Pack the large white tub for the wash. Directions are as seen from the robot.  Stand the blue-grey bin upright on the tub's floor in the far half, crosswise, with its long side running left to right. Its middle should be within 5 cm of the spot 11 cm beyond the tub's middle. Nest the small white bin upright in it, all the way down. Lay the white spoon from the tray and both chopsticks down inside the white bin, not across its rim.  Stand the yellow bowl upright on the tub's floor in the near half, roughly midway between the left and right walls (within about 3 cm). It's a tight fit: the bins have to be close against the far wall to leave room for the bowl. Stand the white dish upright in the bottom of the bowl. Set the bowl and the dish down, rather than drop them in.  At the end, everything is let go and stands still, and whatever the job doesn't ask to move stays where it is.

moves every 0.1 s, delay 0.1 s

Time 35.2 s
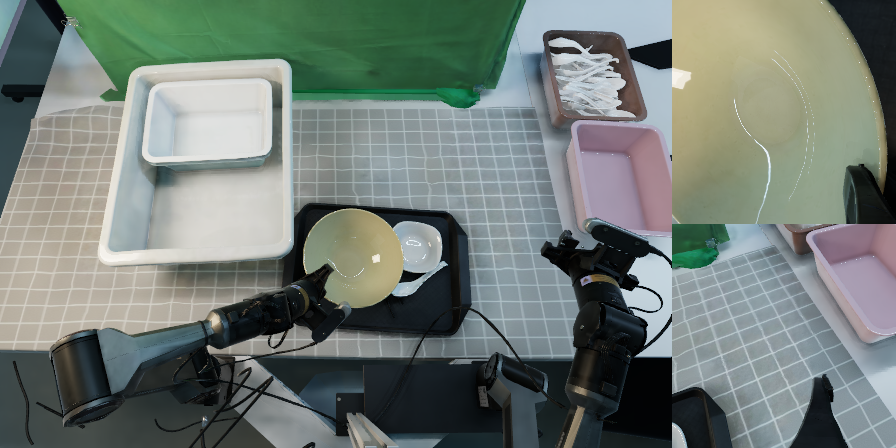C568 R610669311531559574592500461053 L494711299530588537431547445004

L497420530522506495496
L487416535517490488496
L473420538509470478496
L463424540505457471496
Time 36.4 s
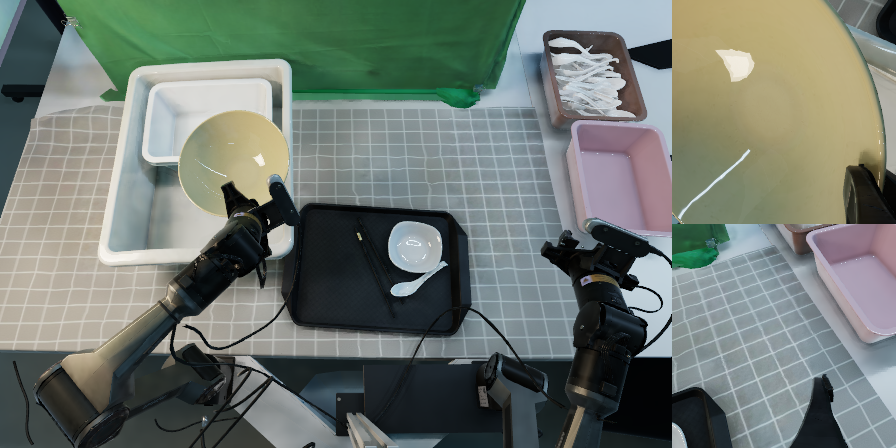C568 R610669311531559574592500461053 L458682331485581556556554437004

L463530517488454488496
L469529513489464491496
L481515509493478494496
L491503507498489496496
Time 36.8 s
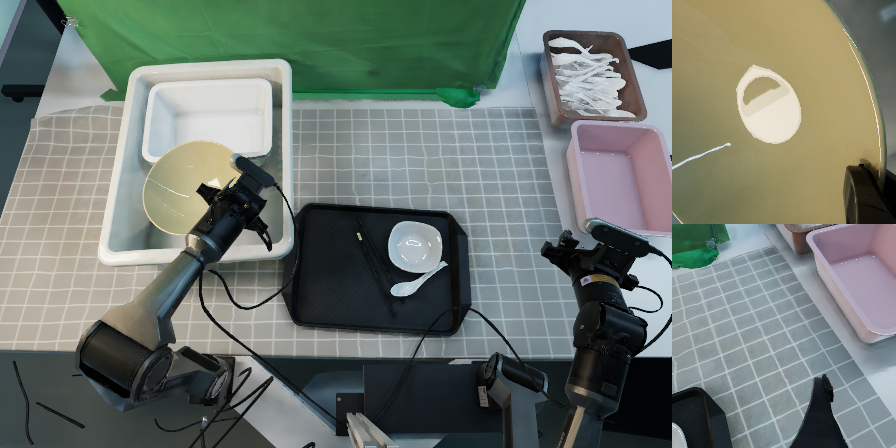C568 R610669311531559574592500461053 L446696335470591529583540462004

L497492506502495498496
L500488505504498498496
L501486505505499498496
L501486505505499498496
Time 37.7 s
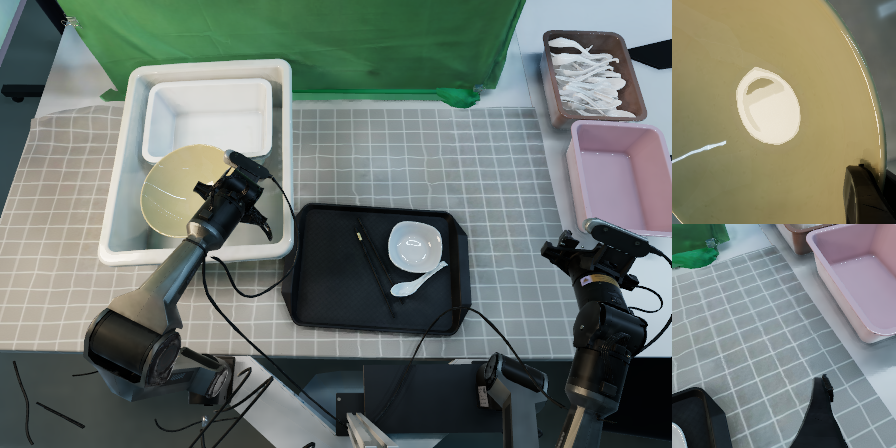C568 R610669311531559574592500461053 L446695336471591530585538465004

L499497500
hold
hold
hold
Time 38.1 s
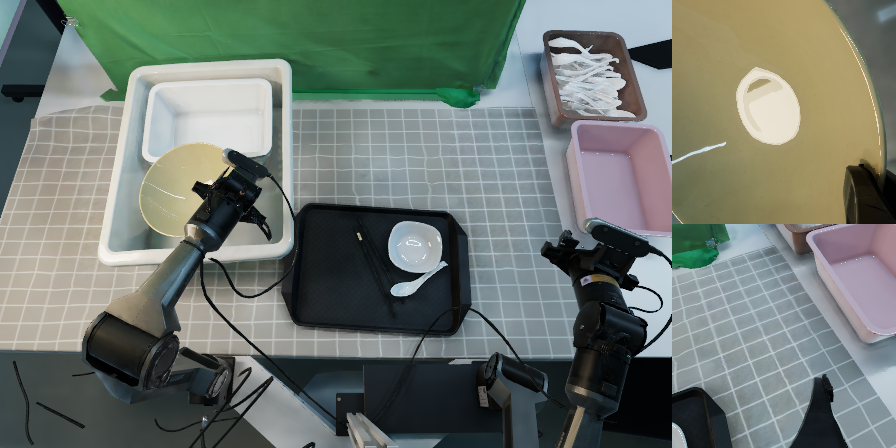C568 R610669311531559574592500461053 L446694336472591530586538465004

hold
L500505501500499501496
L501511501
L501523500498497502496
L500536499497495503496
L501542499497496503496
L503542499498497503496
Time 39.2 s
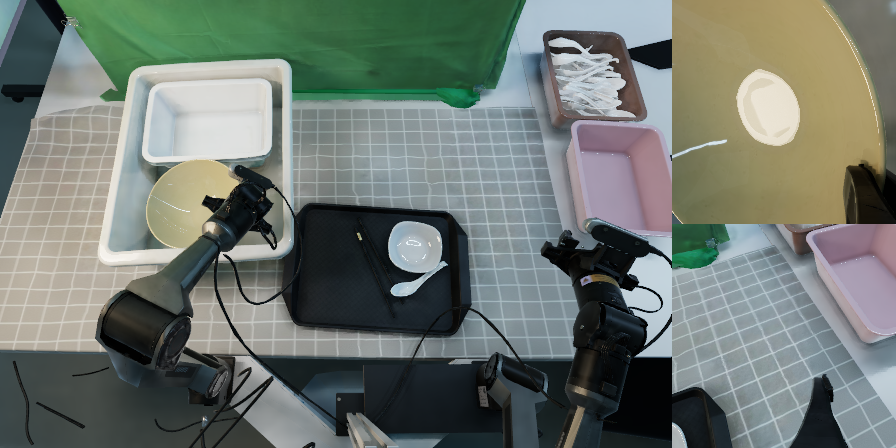C568 R610669311531559574592500461053 L446709336467590526587540472004

L503522499
L504520498
L503517497
L503515497498502501496
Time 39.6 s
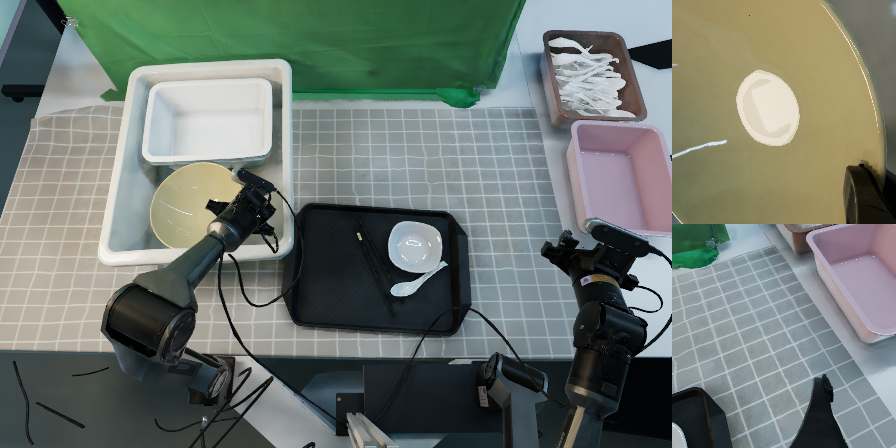C568 R610669311531559574592500461053 L446713337466590527587541473004

L503514497497502500517
L503513497497502500517
L503513497497502500512
L502512495497501501500
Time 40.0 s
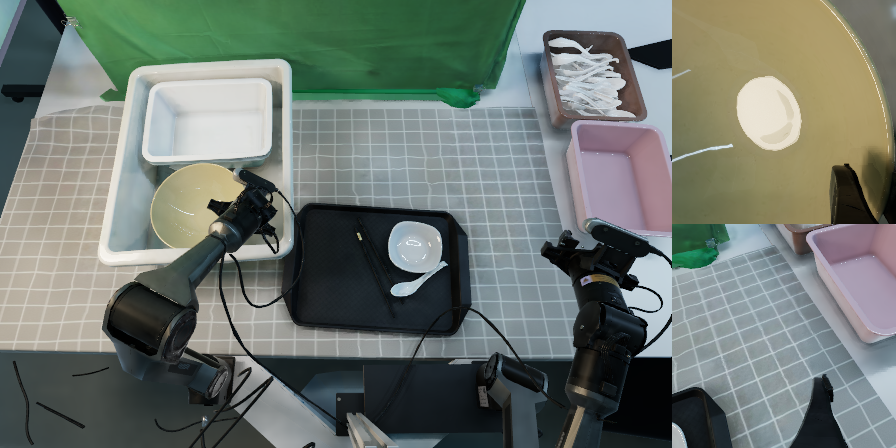C568 R610669311531559574592500461053 L447714337467590528587541472020

L501512494496501501500
L501510494497500501500
L501507495
L502504497
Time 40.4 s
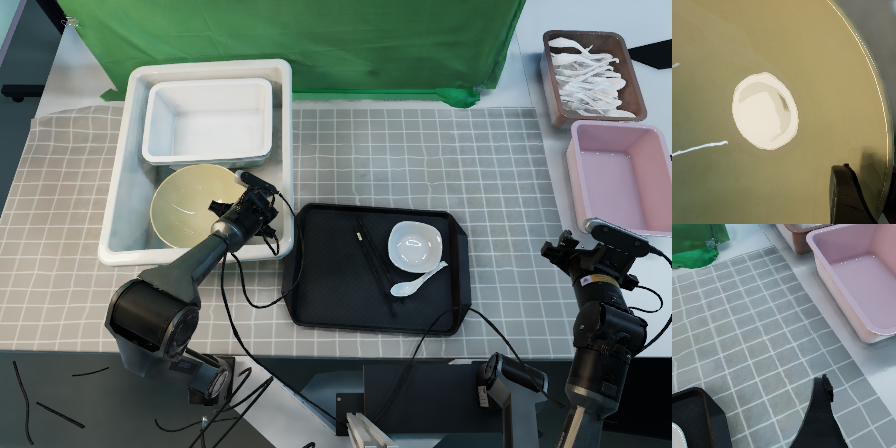C568 R610669311531559574592500461053 L446716336465590526586542470020

L501502499
hold
hold
hold
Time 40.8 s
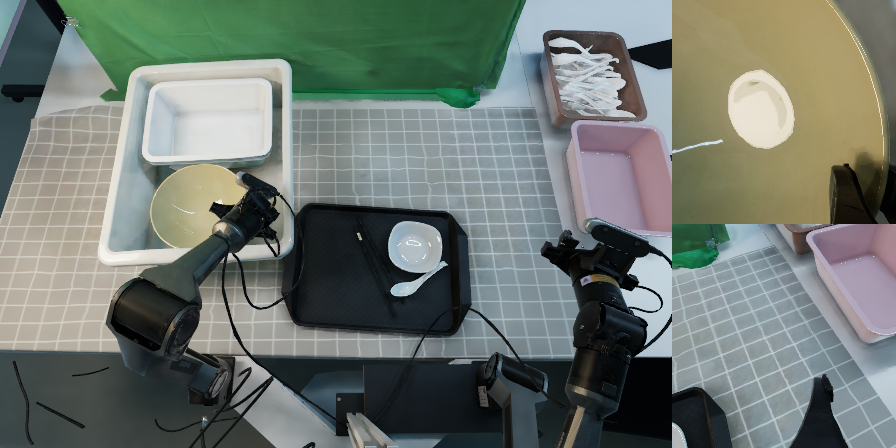C568 R610669311531559574592500461053 L447717336466590526586541470020

L500497499
L501494499
L501486499
L502478500
L499468501
L496461502
L502455501502502496508
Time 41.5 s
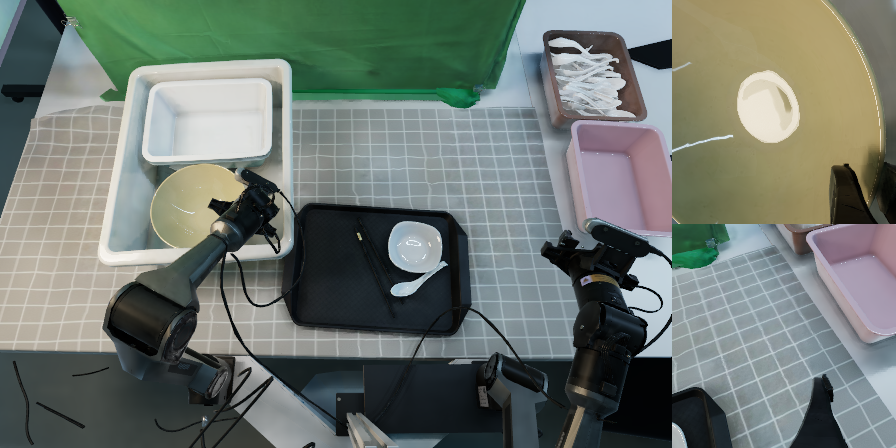C568 R610669311531559574592500461053 L447710337466590527586542470020

L508451500503503494508
L525451496504517493500
L539452493504530493500
L550459490503548499500
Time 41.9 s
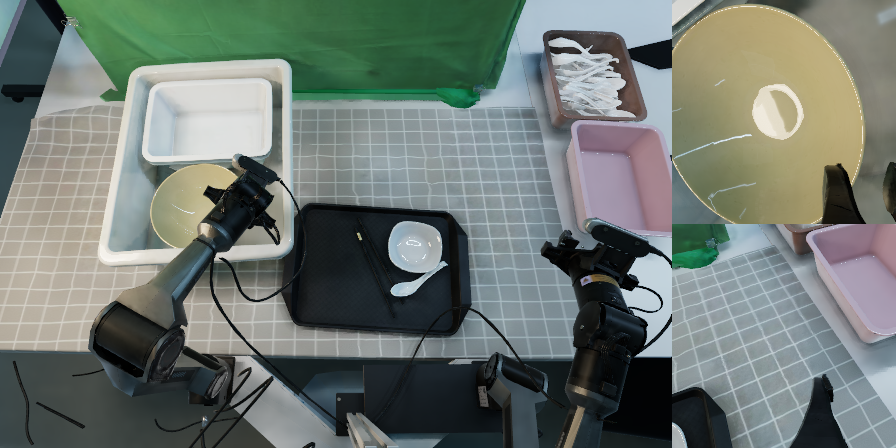C568 R610669311531559574592500461053 L453696336476591534583538459028

L554464490502559506500
L555473491504565512500
L555478492506568514500
L559488491508568515500
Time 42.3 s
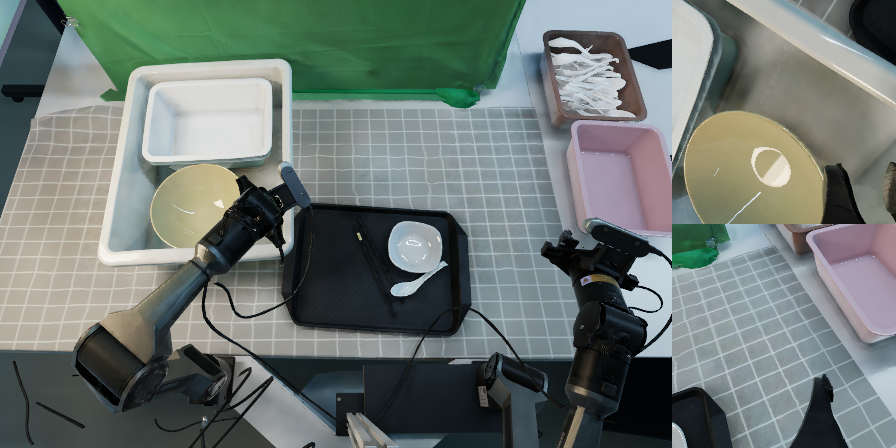C568 R610669311531559574592500461053 L470688332495589545533544417028

L562497489509567516500
L567511486510563513500
L571521484510558509500
L573534481508548502500
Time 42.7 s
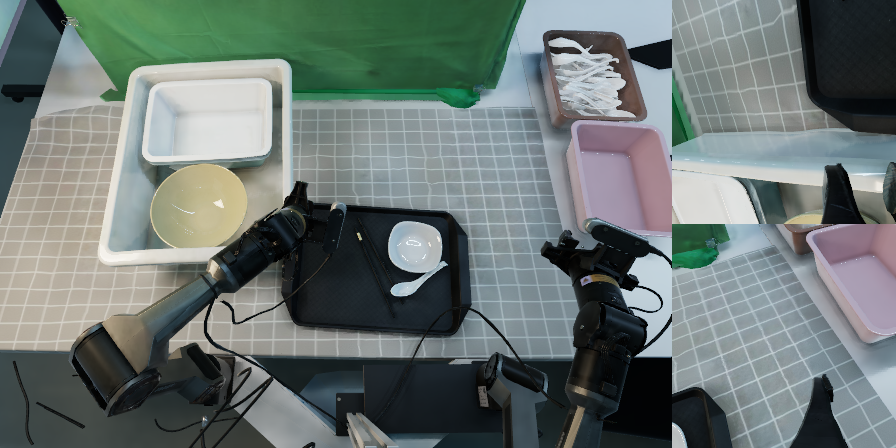C568 R610669311531559574592500461053 L487689329514586549471551419028

L573542479506539496500
L571547478504531490500
L569549477503526486500
L563546479504522484500
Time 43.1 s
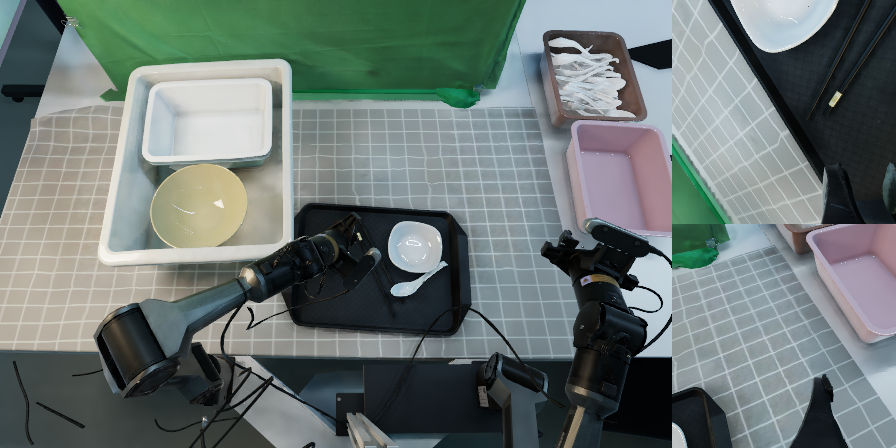C568 R610669311531559574592500461053 L512707320540582541440557444028

L558541480504520483500
L542527486504515487500
L529515491504511490500
L515504497503505494500
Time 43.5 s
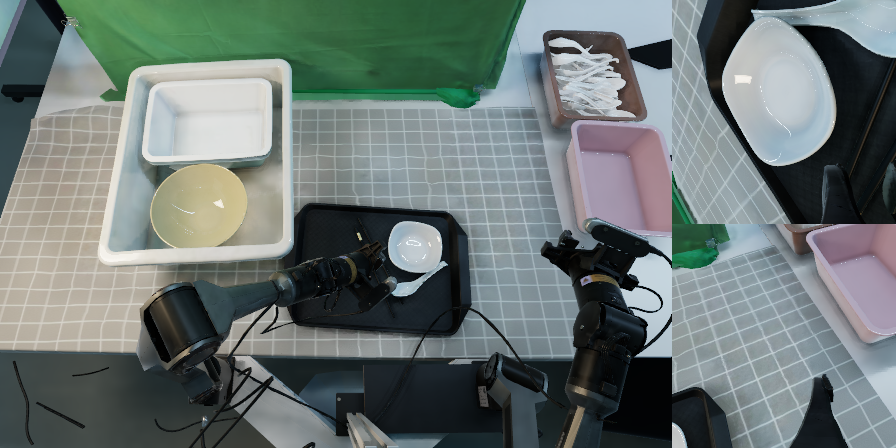C568 R610669311531559574592500461053 L526720315557575534439566456028

L508499500502502497500
L503497501
L502497501
L502497501
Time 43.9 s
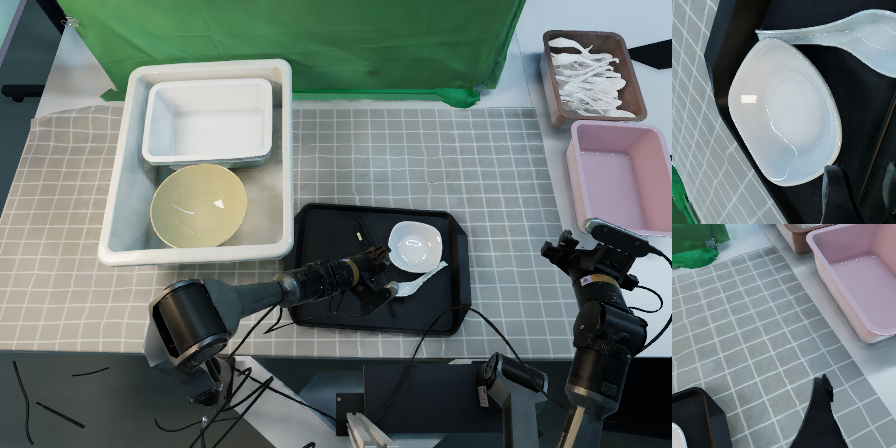C568 R610669311531559574592500461053 L528721314560573533440569459028

L502497501
L502497501
L502498501
L502498501
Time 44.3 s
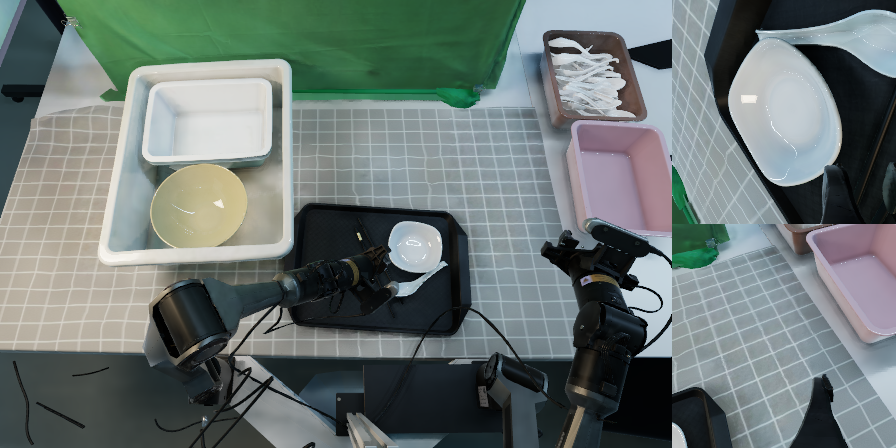C568 R610669311531559574592500461053 L528721314560573533440569459028

L502498501
L501498501
L501498501
hold
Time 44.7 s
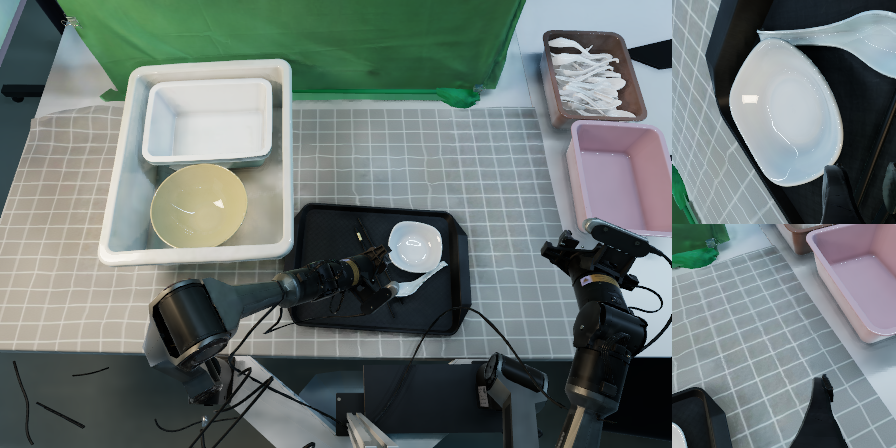C568 R610669311531559574592500461053 L528720314561572533440569459028

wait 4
L504503502
L508507505
L514515509
L518522512
L517522512500499500500
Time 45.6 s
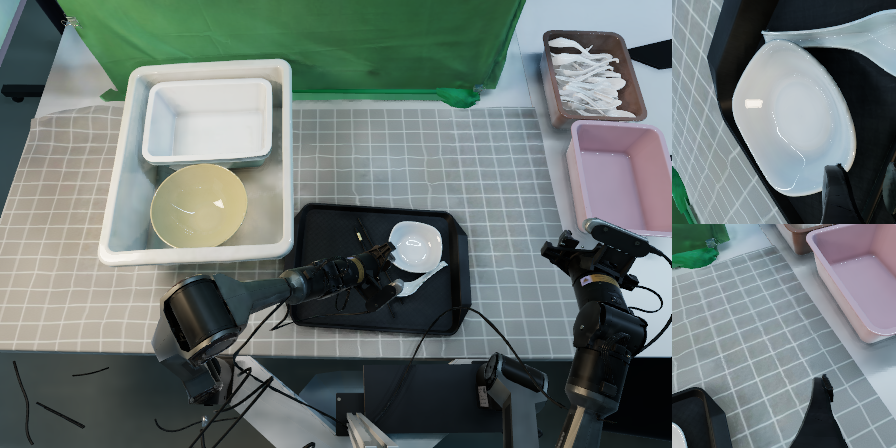C568 R610669311531559574592500461053 L533724317561572533440569459028

L514519510
L509512506
L505506503
L502502501500500500472
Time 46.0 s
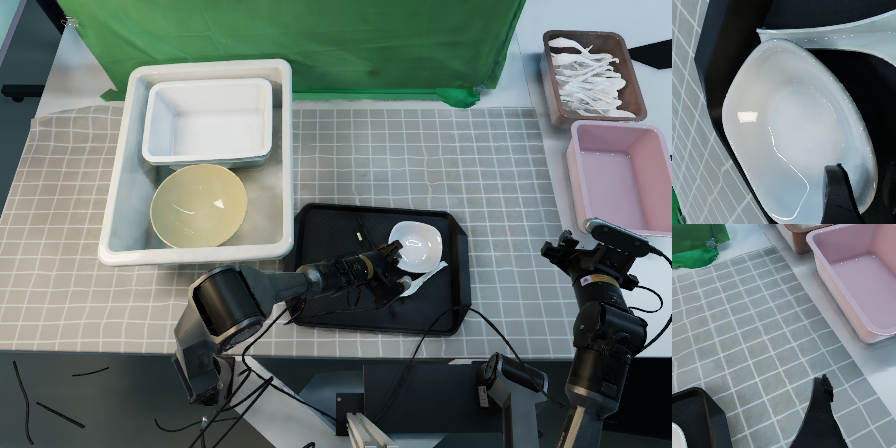C568 R610669311531559574592500461053 L536729319561572534441569459028

L501501500500500500472
L500502500500500500487
L499503499
L499502499
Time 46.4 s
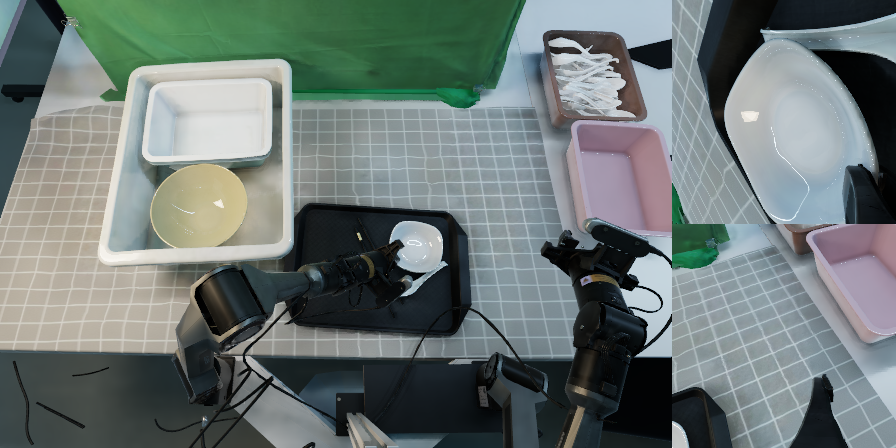C568 R610669311531559574592500461053 L537729319561571534441570459005

L499502499
L499502499
L499502500
L499502500
L499502500
L499502499
L499502499
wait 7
L500495499
L500490499
L493476501500500502496
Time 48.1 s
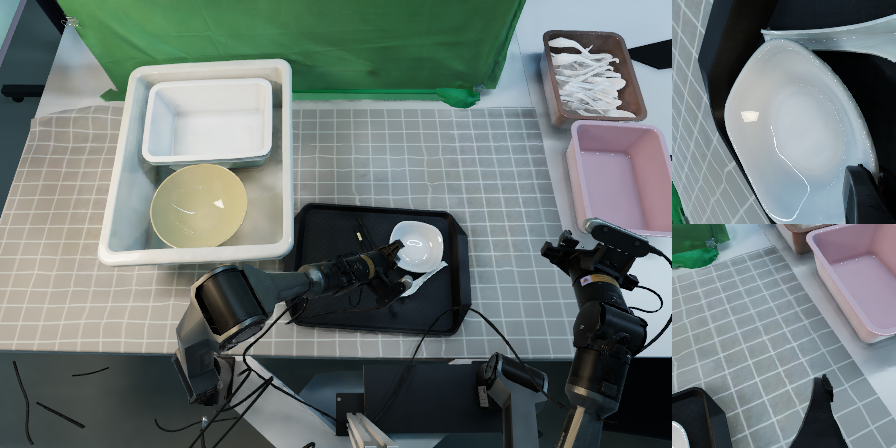C568 R610669311531559574592500461053 L537728319561572534441570459005

L487462504501498503496
L471447514504493505496
L460436525507488505496
L447431533510482505496
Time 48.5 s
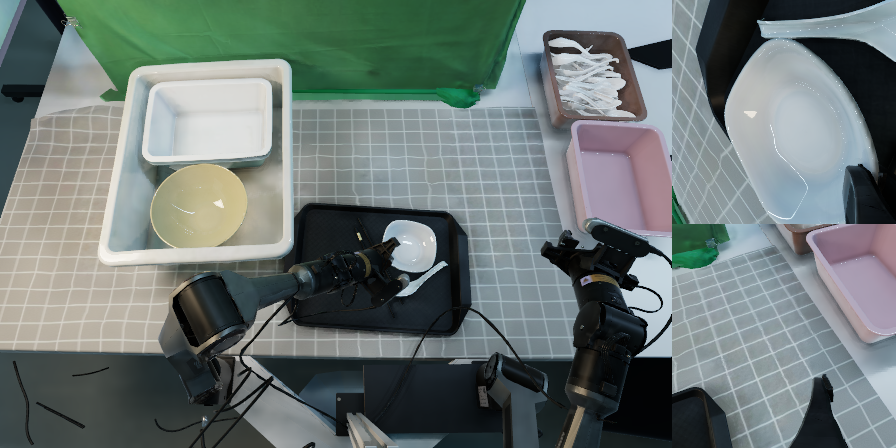C568 R610669311531559574592500461053 L529718320553577536437564456005

L439432536512479505496
L434434535514477504496
L432435534514477504496
L429439532514475502496
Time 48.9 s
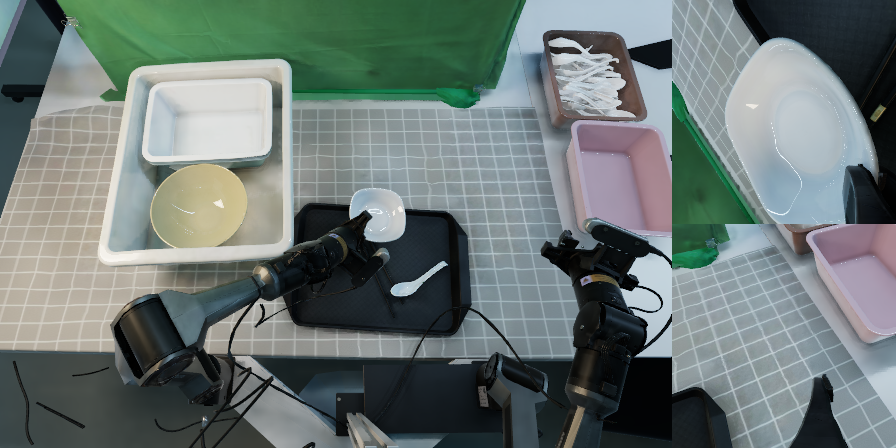C568 R610669311531559574592500461053 L509700330537574556443565450005

L426442530512472500496
L423448528508464493496
L420455526504458487496
L423466522500450479496
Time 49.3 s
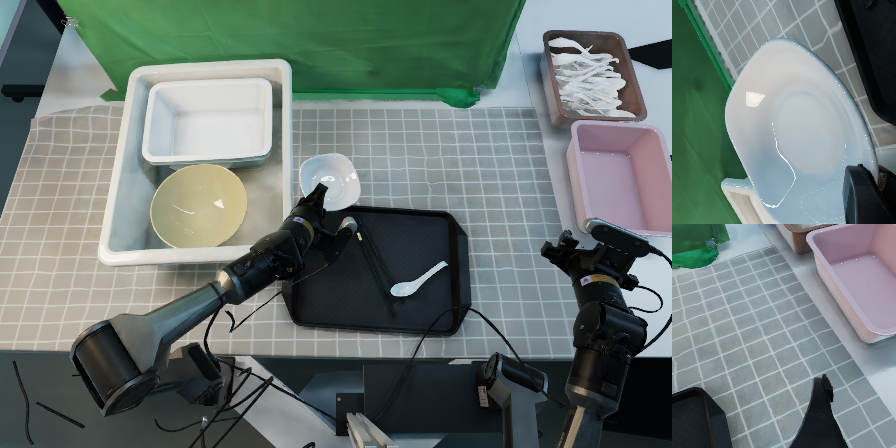C568 R610669311531559574592500461053 L485687338515570570465570437005

L426475517498445473496
L434486512497441468496
L440494508497439465496
L447503505498438465496
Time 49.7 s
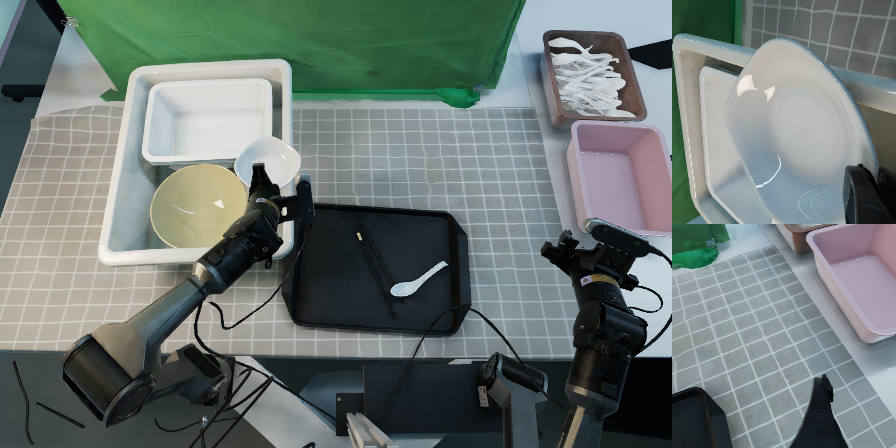C568 R610669311531559574592500461053 L464685342491573567529566431005

L451511503497438467496
L452523501496440473496
L452530499495442479496
L454538496491459494496
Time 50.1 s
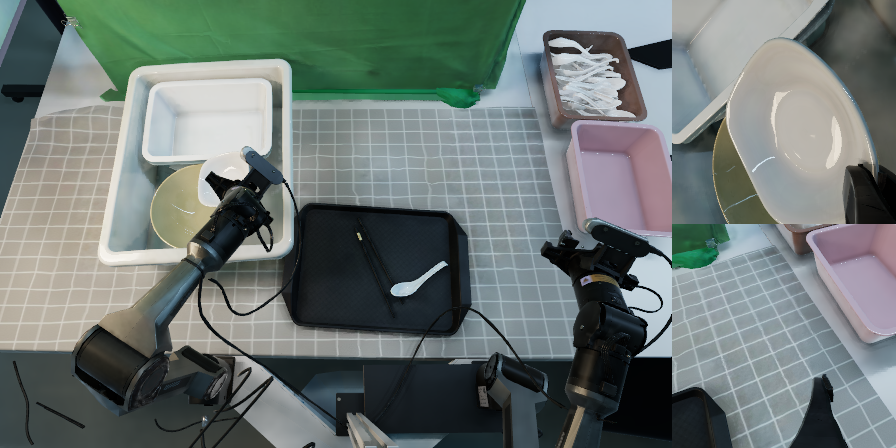C568 R610669311531559574592500461053 L449694342473583548583546467005

L456542495487476506496
L466533496486497514496
L473525496485509517496
L482510499491511514496
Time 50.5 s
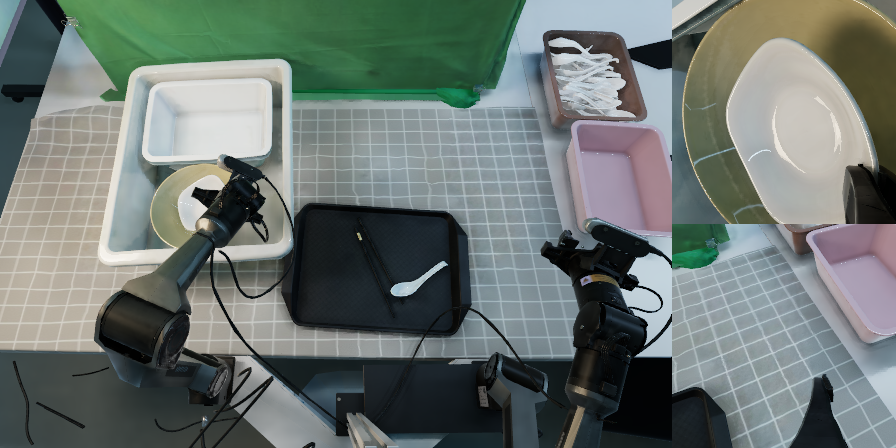C568 R610669311531559574592500461053 L439708341460587530583548472005

L487500501496508509496
L491495502500503505496
L493494503501501503496
L494494503
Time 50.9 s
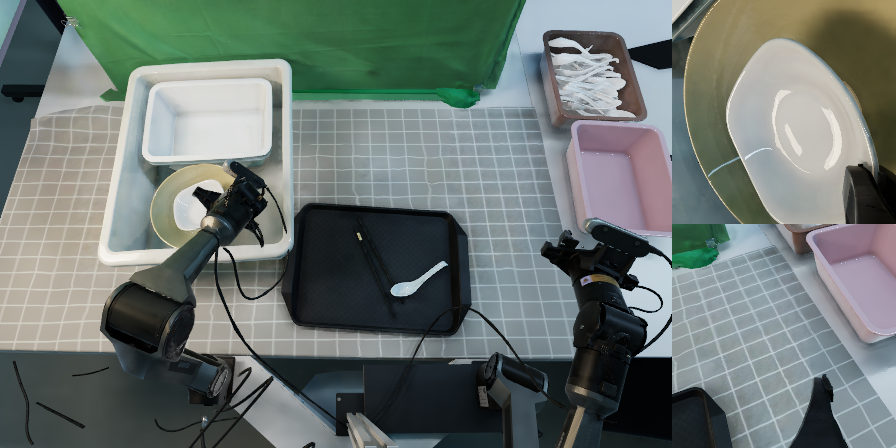C568 R610669311531559574592500461053 L437709340457586528578551464005

L494494503
L495494502
L496495501
L497496501
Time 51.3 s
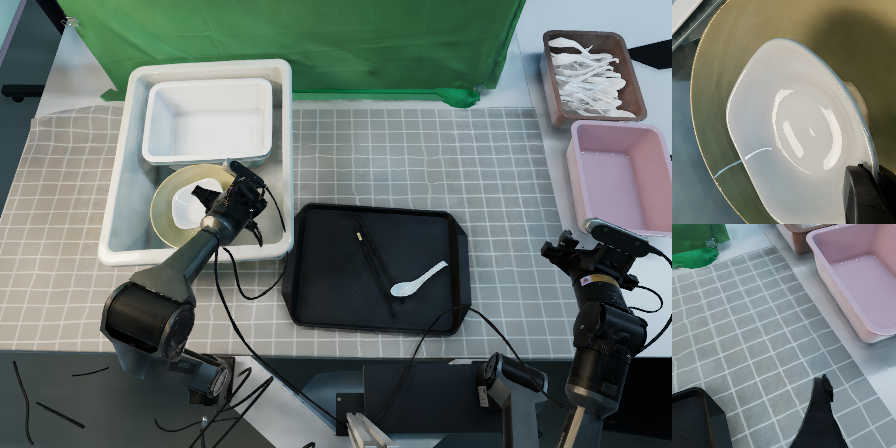C568 R610669311531559574592500461053 L436709341455585529577553464005

L499497501
L500497501
L500497501
L500497501
L500498501
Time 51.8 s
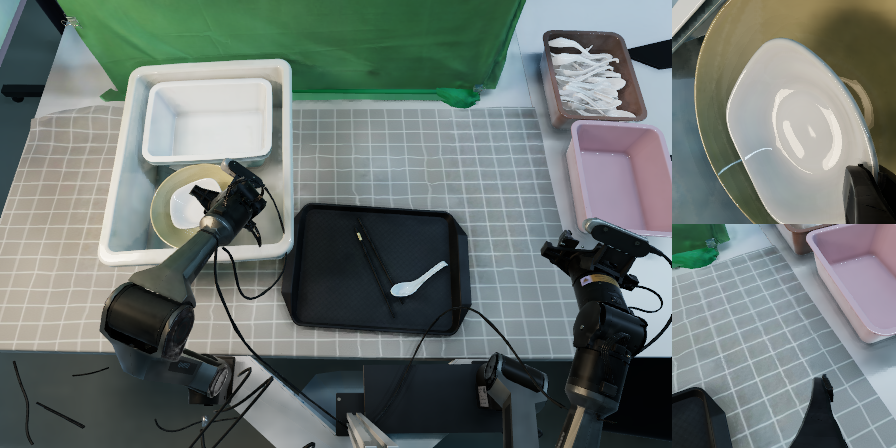C568 R610669311531559574592500461053 L435708341455585529577553464005

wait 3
L500504500
L500509501
L500518501500499502496
L500527501500498503496
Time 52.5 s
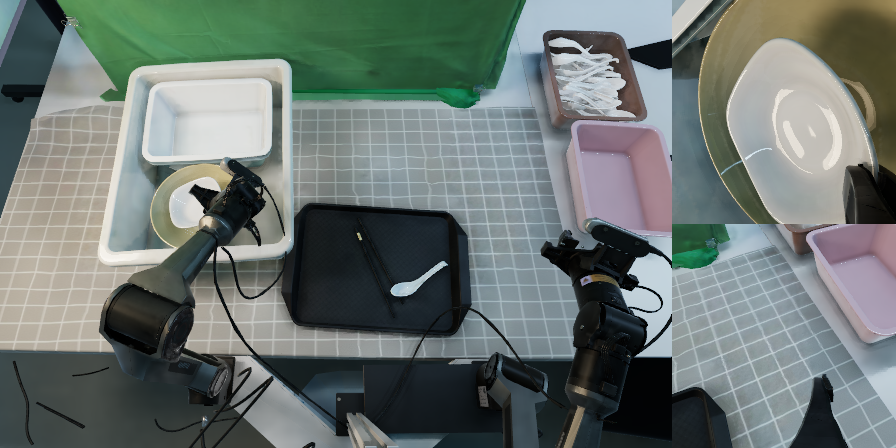C568 R610669311531559574592500461053 L435708341454584529577554465005

L501532499499498502496
L502531499499499501496
L504525499
L504520499
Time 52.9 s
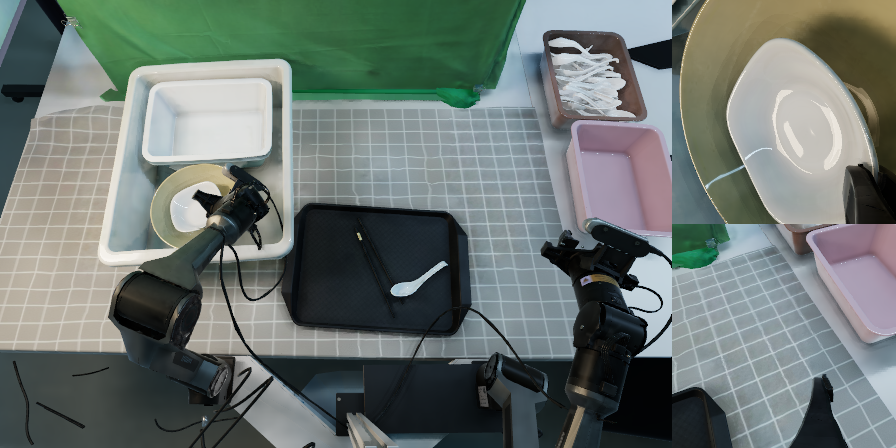C568 R610669311531559574592500461053 L434716342452583529576556468005

L504515498
L503512497
L503509497499501500514
L503508497499501500510
